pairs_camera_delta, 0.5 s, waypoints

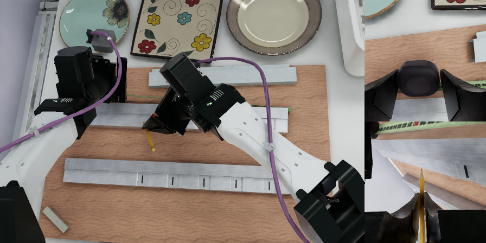R -71 4 824, -55 8 83, 69 60 40, 5. L -170 -94 886, 16 -45 88, 98 15 -10, 58. Camera 841, -15 -28 -95

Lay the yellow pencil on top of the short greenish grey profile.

R: position x=+0 y=-1 z=+1 rotation rx=+0.5 ry=-0.4 rz=+0.1 grip=-5 | L: position x=+0 y=+0 z=+0 rotation rx=-0.1 ry=+0.0 rz=+0.0 grip=-21
